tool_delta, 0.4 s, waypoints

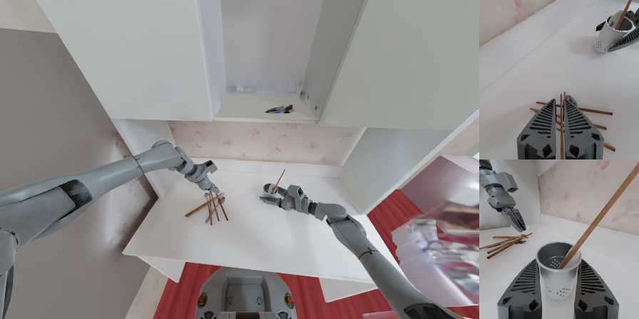R 156 643 491, -68 37 64, 68 -1 73, 101. L -138 629 500, 35 91 24, 57 0 -82, 18. Base. Camera 699, -1 63 78, 100 1 0

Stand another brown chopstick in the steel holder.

R500500500500500500495 L499497543500500500499
